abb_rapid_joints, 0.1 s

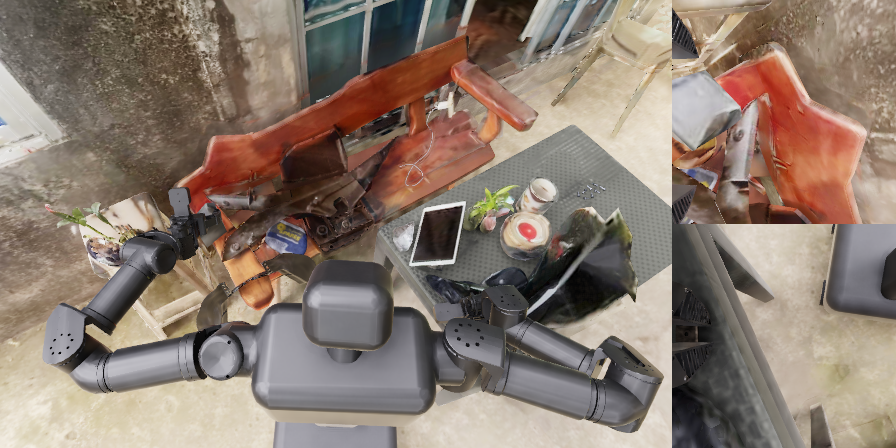R joints -72 -108 113 -148 17 33 57, 184 -372 15, 1 0 -100, 99 15 1, 13. L joints 59 77 53 -123 101 29 36, 468 456 156, 75 12 -65, 15 -99 -1, 94. Camera -151 22 1223, 49 0 -87, 3 -100 1
T_ROB_R: MoveAbsJ [-72.4,-108.0,113.1,-147.9,16.6,33.2,56.5], vmax, fine, tool0;
T_ROB_R: g_MoveTo 13.3;
T_ROB_L: MoveAbsJ [58.8,77.3,53.0,-122.7,100.8,28.9,36.4], vmax, fine, tool0;
T_ROB_L: g_MoveTo 94.4;

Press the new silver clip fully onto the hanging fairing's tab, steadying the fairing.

T_ROB_R: MoveAbsJ [-72.4,-107.9,113.2,-147.8,16.6,33.3,56.4], vmax, fine, tool0;
T_ROB_R: g_MoveTo 25.5;
